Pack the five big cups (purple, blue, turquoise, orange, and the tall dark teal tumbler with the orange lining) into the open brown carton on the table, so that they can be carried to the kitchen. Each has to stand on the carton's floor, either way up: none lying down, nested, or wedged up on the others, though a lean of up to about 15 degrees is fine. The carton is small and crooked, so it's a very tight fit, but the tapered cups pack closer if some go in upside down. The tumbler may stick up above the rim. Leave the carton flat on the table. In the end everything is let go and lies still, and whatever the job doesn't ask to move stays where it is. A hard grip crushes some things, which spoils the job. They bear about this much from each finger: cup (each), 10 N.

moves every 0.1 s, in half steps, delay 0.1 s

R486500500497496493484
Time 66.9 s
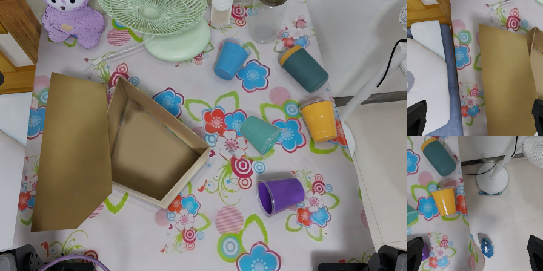C566 R592600321502587549600499498090 L411600317499589545600500502090

R471502501496490485484
R434502505492472472491
R412502508490458464500
R394506517487440453500
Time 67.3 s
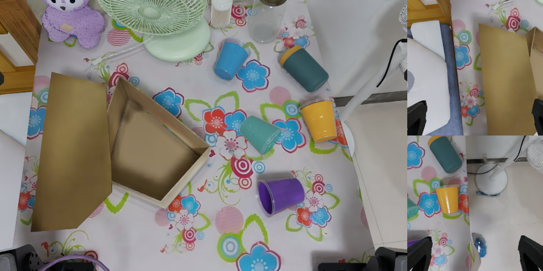C566 R583600322502588548599492510074 L411600317499589545600500502090

R391510523487430445500
R398522530486422439500
R405530533486416437500
R421540540486414435500
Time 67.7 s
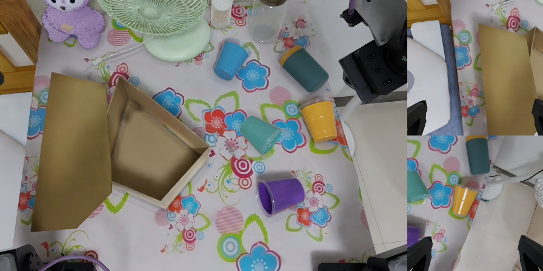C566 R561603327505590544582472549074 L411600317499589545600500502090

R428544543489412433500
R435548550489410433500
R438550555490408436500
R441552561490406436500
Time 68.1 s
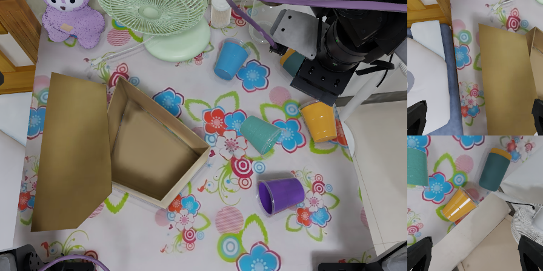C566 R547613334514591540541458581074 L411600317499589545600500502090

R443556562490404436500
R441558563488404435500
R439560563488404435500
R434564566488404435500
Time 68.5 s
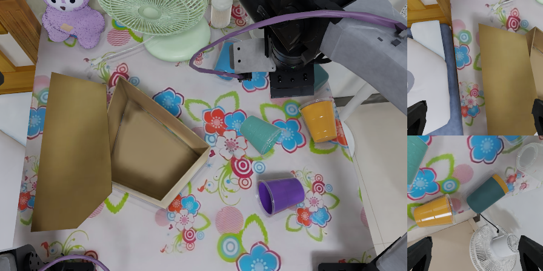C566 R536625343521589541488460591074 L411600317499589545600500502090

R432566566486404435500
R428574567486406435500
R426578569486408437500
R429578563487422443500
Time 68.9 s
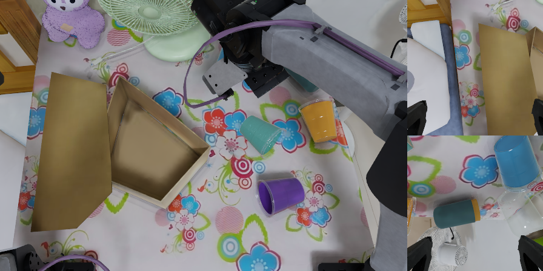C566 R524638352526585546439477576074 L411600317499589545600500502090

R436574556488434451500
R452556543492454464500
R467542527494468475500
R484520514497482481500
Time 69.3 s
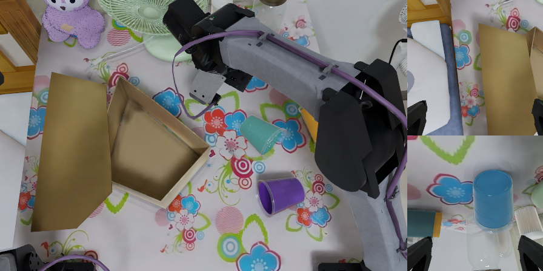C566 R513651361527582550417494555074 L411600317499589545600500502090

R493508503498490486500
R500504498498494488500
R503506494498494489500
R503508494498496489500
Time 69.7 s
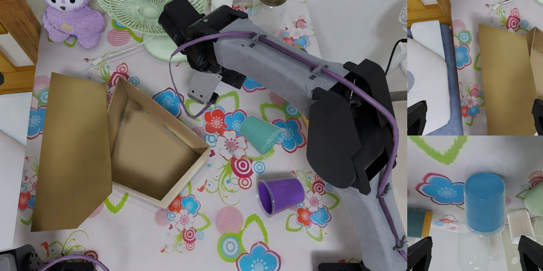C566 R512652363527582551414496551074 L411600317499589545600500502090

R503508494496496489500
R503508492495496491500
R505508493495498493500
R507504493497500495500
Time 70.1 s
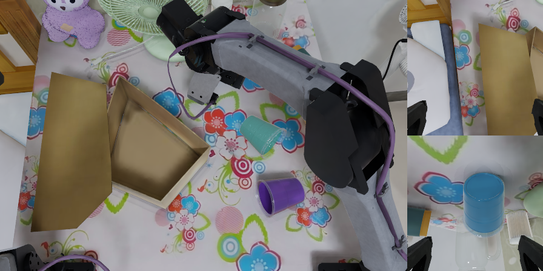C566 R511652363528581552413498550074 L411600317499589545600500502090

R505504495
R503502496
hold
hold
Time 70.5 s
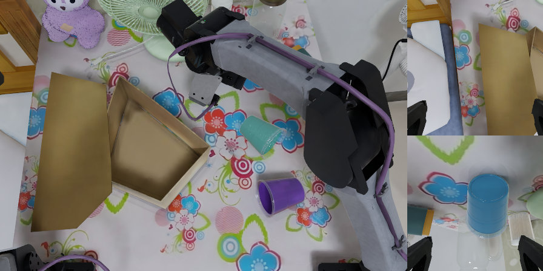C566 R512652362529581551413500550074 L411600317499589545600500502090

hold
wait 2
R496518513
R494534527504500503500
R494560539
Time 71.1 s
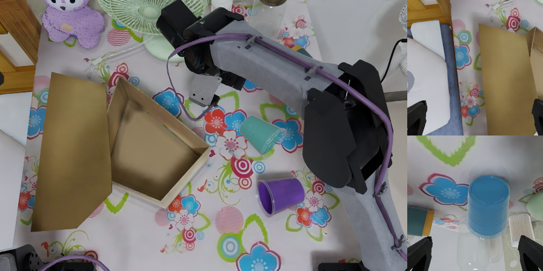C566 R512654362529581551413501550074 L411600317499589545600500502090

R496574548505502505500
R499570544503502505500
R503560541
R502538535
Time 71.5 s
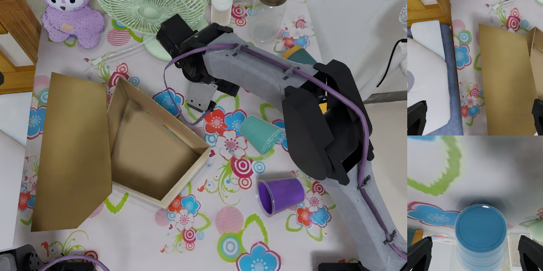C566 R511667366531581549413502550074 L411600317499589545600500502090

R499524528505500505500
R498510522503500505500
R499506516
R500500514
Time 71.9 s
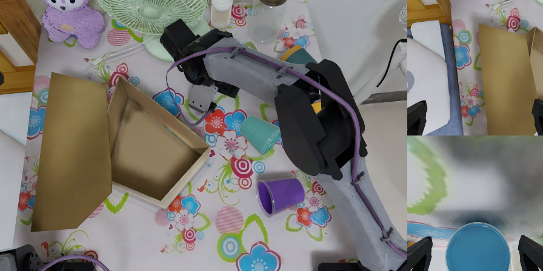C566 R511671368531581550414502550074 L411600317499589545600500502090

R500496512
R500496512
R502498511
R503500509
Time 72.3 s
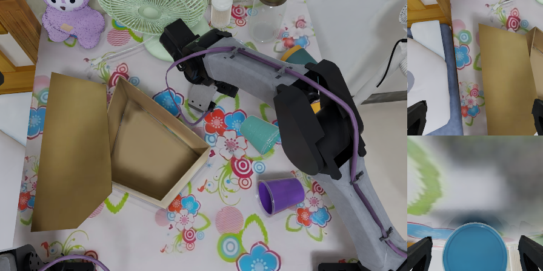C566 R511671369530581550414501550074 L411600317499589545600500502090

R501500506
hold
hold
hold
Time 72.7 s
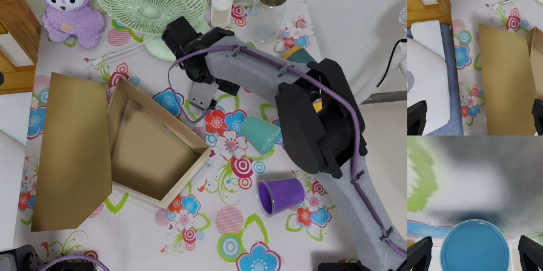C566 R512671370530581551414500550074 L411600317499589545600500502090

hold
hold
hold
R500500500500500500481
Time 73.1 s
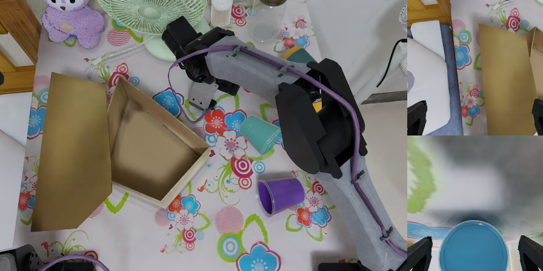C566 R511671370529581551414500550074 L411600317499589545600500502090

R502500500500500500481
R500500500500500500490
hold
hold
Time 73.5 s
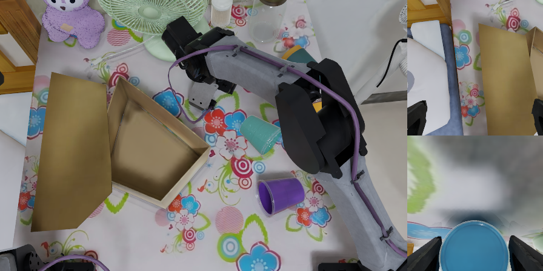C566 R511671370529581551414500550057 L411600317499589545600500502090

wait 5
R503476494
R506452489498500498500
R506426477
R505398466
R501392470504502503500
R492394474509500506500
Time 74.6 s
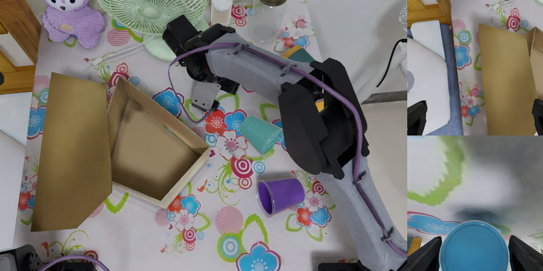C566 R513668367532582547414505550057 L411600317499589545600500502090

R489418482509500506500
R494444487507502505500
R502462490
R503466492
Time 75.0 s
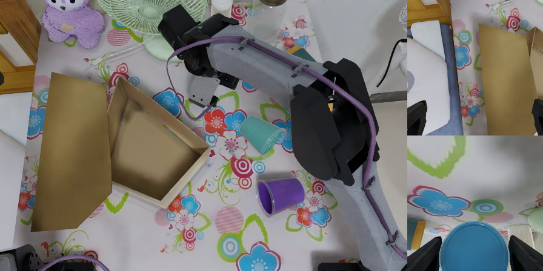C566 R512660365530582550413502549057 L411600317499589545600500502090

R503466492
R501466492
R501468494
R501476496
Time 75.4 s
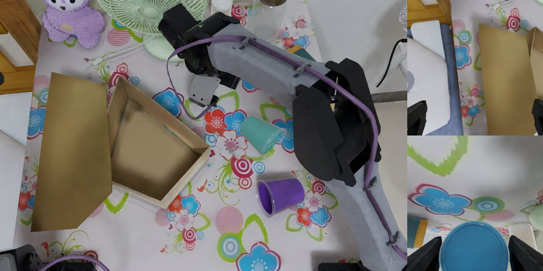C566 R512658365530582550413501550057 L411600317499589545600500502090

R501490496
R503502496
R502508498
R502504500
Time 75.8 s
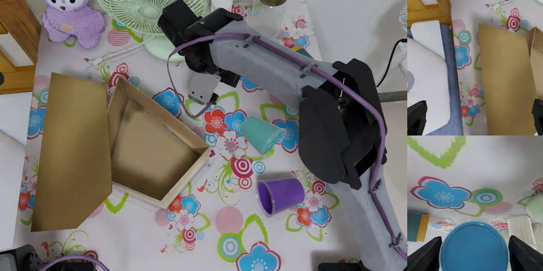C566 R512655364529581551414499550057 L411600317499589545600500502090

hold
hold
hold
hold
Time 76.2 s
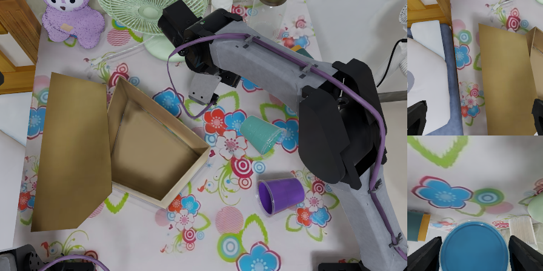C566 R512655364529581551414500551057 L411600317499589545600500502090

hold
R500504502
hold
R498504502
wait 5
R489488482498512514500
R478476462495524528500
R457450438493542554500
R440428419492554576500
R431402416495564594500
